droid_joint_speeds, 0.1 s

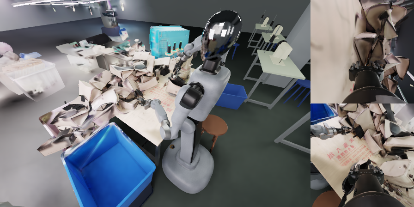R joints -75 -49 18 121 90 -22 -19, 415 -345 279, 39 12 -91, 72 -66 21, 44. L joints 60 -80 5 -83 -106 -32 -16, 623 48 28, 92 -5 -38, 38 -2 92, 47. Camera -168 753 928, 45 -59 -67, -79 -61 1

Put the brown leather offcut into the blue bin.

[-0.64, -0.35, 0.45, -0.49, -0.59, 0.19, -0.43, 0.56, 0.17, 0.09, 0.02, -0.19, 0.05, -0.05, 0.01, 0.97]
